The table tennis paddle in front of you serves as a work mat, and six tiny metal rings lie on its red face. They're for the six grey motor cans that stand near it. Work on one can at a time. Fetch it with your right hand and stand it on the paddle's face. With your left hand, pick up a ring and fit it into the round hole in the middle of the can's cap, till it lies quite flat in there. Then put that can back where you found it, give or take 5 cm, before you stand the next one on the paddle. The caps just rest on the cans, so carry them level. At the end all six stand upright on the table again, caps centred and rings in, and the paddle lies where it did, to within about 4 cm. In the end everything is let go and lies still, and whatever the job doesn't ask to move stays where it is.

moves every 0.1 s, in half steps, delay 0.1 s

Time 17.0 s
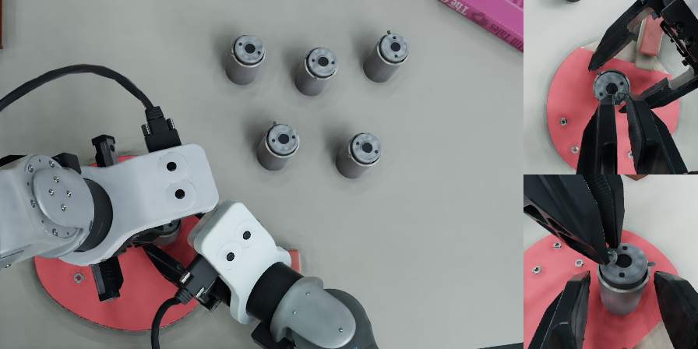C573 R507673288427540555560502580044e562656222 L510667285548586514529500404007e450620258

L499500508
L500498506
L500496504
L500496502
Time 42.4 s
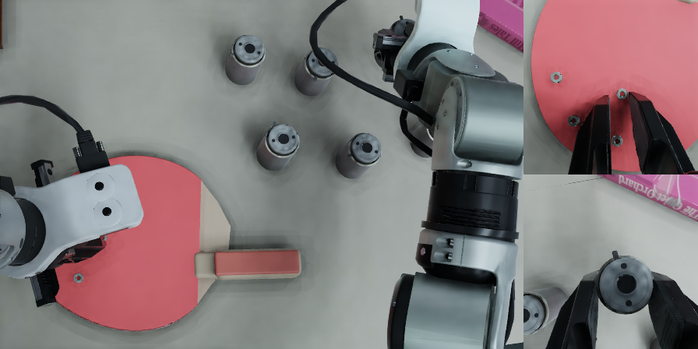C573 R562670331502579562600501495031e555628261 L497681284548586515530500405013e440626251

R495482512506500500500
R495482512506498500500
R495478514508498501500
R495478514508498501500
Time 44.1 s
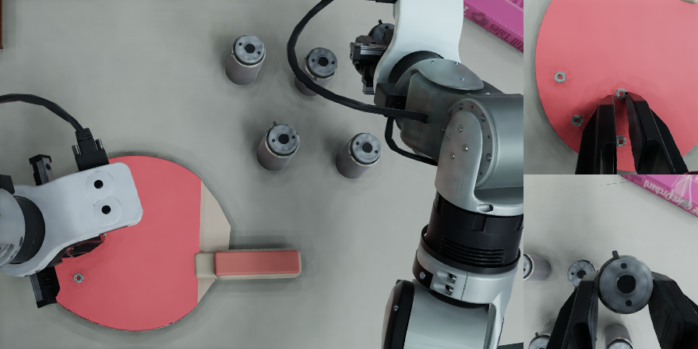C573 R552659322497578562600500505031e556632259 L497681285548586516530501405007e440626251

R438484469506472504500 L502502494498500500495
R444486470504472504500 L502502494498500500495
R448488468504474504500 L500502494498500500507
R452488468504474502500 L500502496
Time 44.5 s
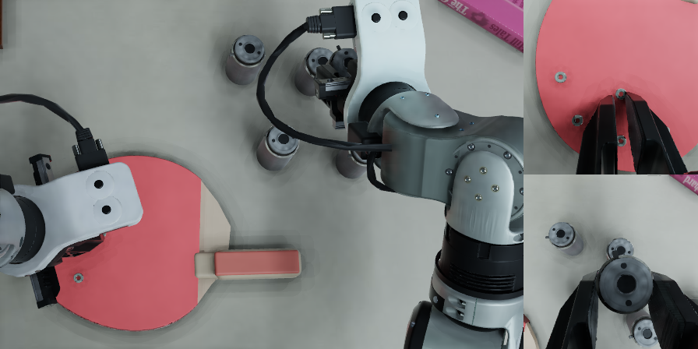C573 R543658316487577562598500520031e560634256 L497681285548586516530501405007e440626251

R450490468502472504500 L502502496
R454490471502472504500 L500502496
R456492469502472504500 L500502494
R458494469502474502500 L500494496
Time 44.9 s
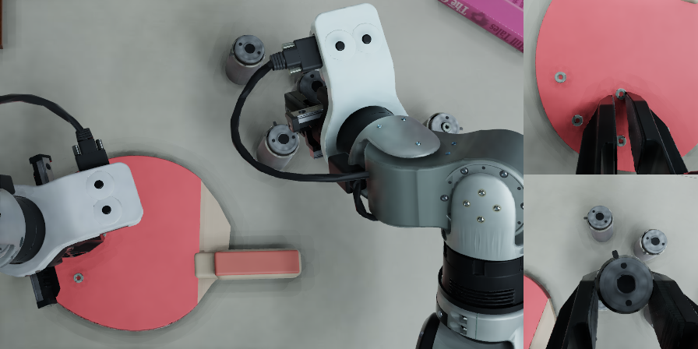C573 R535658311477577559593500536031e562634255 L497681285548586516530501405007e440626251

R458492471502474504500 L500486496
R458492471502476504500e519486493 L500480496
R460492471502476504500e521484493 L504474498
R449492462502470504500 L500460502
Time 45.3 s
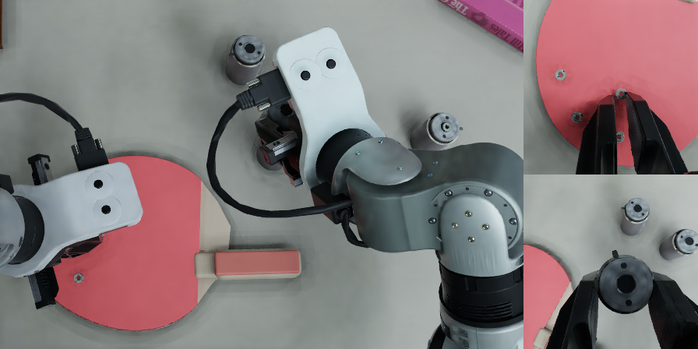C573 R530657305469577556587499549031e564634254 L497679284547587516530501405007e440625252

R431494453500462506500 L496448506
R433492451500462506500 L491442507
R434494449500464504500e504486502 L491446507
R439492455502470504500e508480503 L489454507
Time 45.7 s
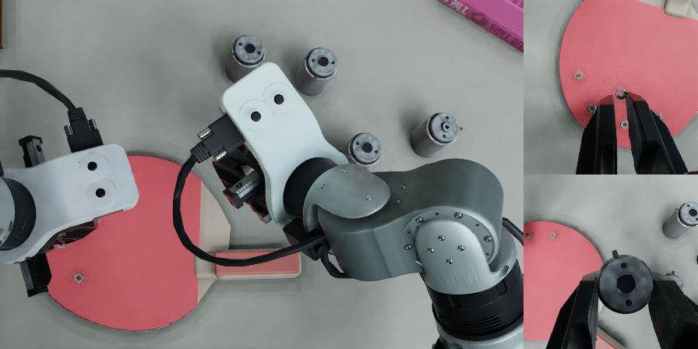C573 R519658297457578546574500568031e564633254 L495671286547587517531502405007e440620252

R441494458502474506500 L489458509
R444508464499476508500 L489462509
R454518471500480506500 L489464511
R471530486502486504500e502510494 L491470511
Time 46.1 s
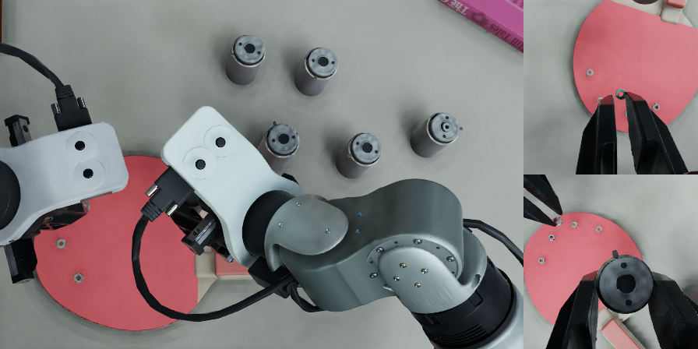C573 R509660289449577538561502579031e565632254 L494665288548587516530501405007e439616252

R486536497504490502500e513502489 L491472511
R495534508506496502500 L491476509
R491532507504500504500 L493480508
R497540512504508504500 L496486506
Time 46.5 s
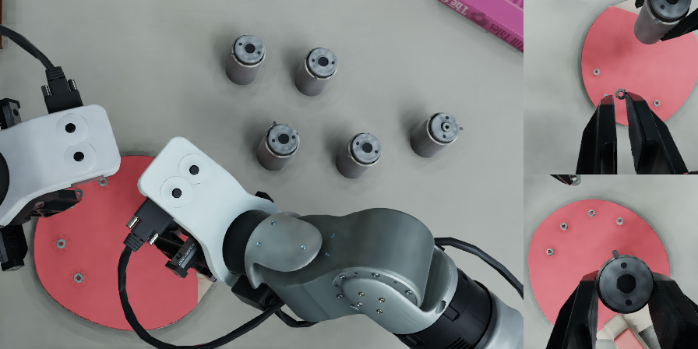C573 R508668287448578535557502582031e565635252 L493661289548586515530500405007e439614252

R495552512504510504500 L496488506
R495534514506508504500 L496492504
R497508516508506505500 L496494504
R499492516506504504514 L512494495
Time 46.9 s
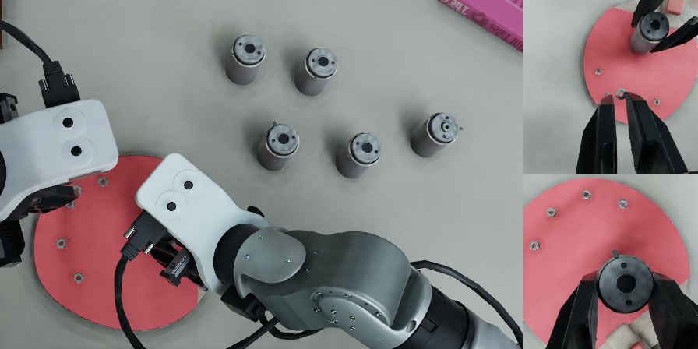C573 R508675287448578536559502580031e565638249 L492661289548586515530500405007e439614253

R497492512504504504514 L529496486
R499494510502504502509 L540496477
R499494510 L544496473
R499492510511504513500 L540498477
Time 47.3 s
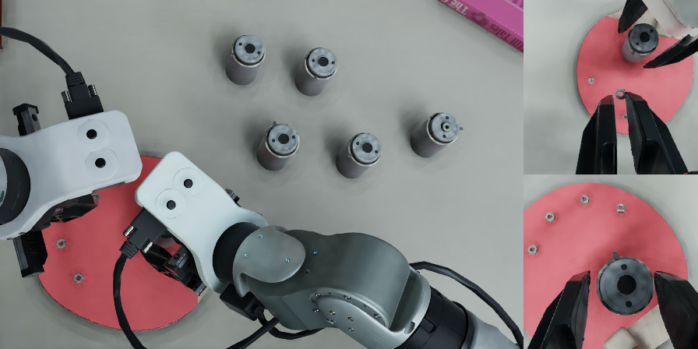C573 R507675287448577537559502580045e566639248 L498661287547587516530501405007e442615254

R499492510518504521500 L538498479
R499488514518502521500 L523496486
R495480518520502524500 L517498487
R497482518522502524500 L519498489
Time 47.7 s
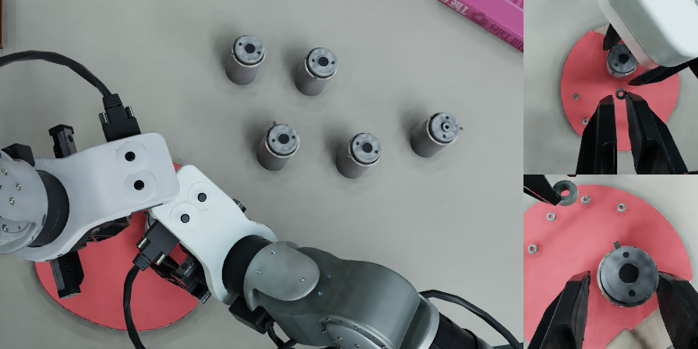C573 R507675287441569541560503580045e569640243 L503661285547587517531501405007e445617256

R499486514520502522500 L519500487
R497480518522502522500 L517500491
R497482514522502522500 L515502493
R499486512521502520500 L515502493
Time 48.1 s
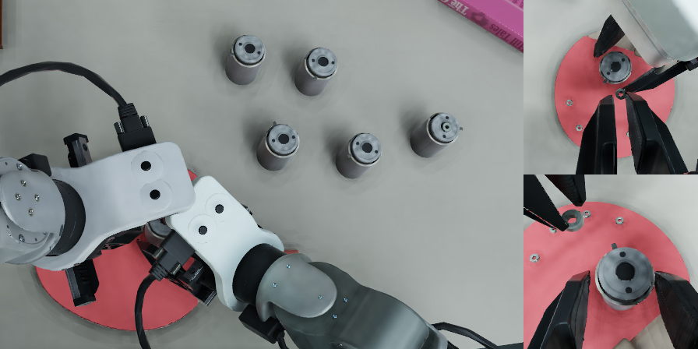C573 R507675287433557548560504580045e572642237 L506662283548586516530501405007e446618257

R499486512522502524500 L510504497
R501488514524502528500 L508504501
R503488514519504519500 L506504500e500492500
R501486512513502509500 L504504502e498490500
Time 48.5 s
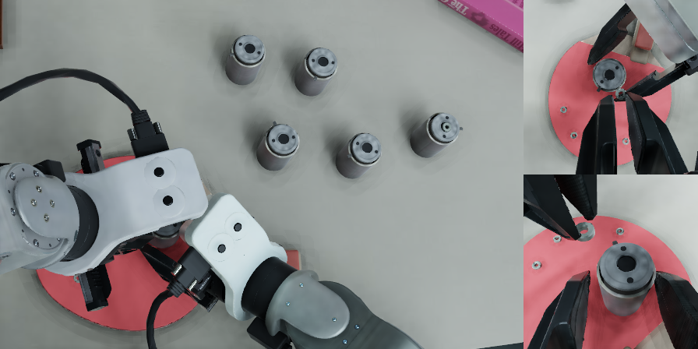C573 R506674288427543553560503580045e573644232 L507663283548586516530501405007e448619258

R503490508506502502500
R504494506
R504496506 L502496498
R504496506 L502494498
